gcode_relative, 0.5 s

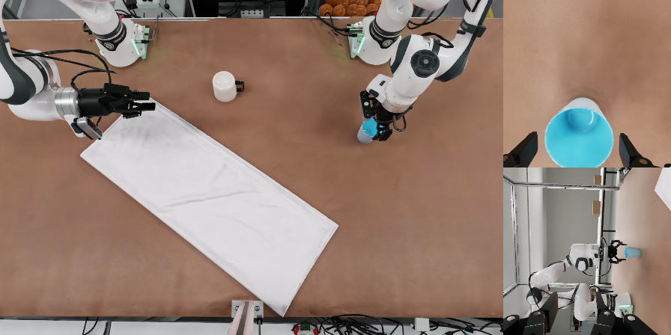R 434 -257 343, -2 100 0, 4 0 -100, 45. L 384 447 81, 0 -1 -100, -100 -3 0, 89. Camera 860 29 1047, -32 -1 -95, 0 100 -1

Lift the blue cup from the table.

T1 G91 G1 X0.0 Y0.0 Z0.0 A0.0 B0.0 C0.0 S44.5
T2 G91 G1 X-0.3 Y0.4 Z-7.6
